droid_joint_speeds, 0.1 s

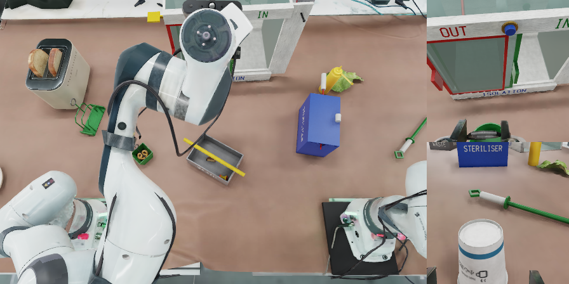R joints -97 63 23 -67 11 72 -147, 192 -1006 72, 31 84 -44, 94 -34 0, 84. L joints 47 -66 -67 -103 -49 107 -19, 398 39 471, 57 -2 -82, -3 -100 0, 32. Camera -50 34 1037, 33 1 -94, -1 -100 -1

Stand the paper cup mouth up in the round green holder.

[-0.03, -0.10, 0.03, -0.29, 0.00, 0.18, -0.02, 0.00, 0.00, 0.00, 0.00, 0.00, 0.00, 0.00, 0.00, 1.00]
